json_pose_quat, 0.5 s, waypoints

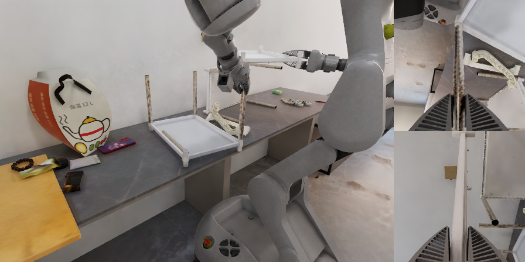R 366 -345 389, 94 32 9, 8 3 -100, 29. L 316 29 282, 24 -71 -67, 95 32 0, 21. Camera -281 782 503, 70 -59 -39, -65 -76 0
{"right": {"position": [0.366, -0.345, 0.389], "rotation": [0.599, -0.549, 0.394, -0.430], "gripper": 0.029}, "left": {"position": [0.316, 0.029, 0.282], "rotation": [0.330, 0.532, 0.742, -0.240], "gripper": 0.021}}

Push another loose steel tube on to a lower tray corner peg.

{"right": {"position": [0.366, -0.346, 0.389], "rotation": [0.601, -0.549, 0.393, -0.428], "gripper": 0.000}, "left": {"position": [0.313, 0.030, 0.267], "rotation": [0.325, 0.533, 0.744, -0.240], "gripper": 0.014}}
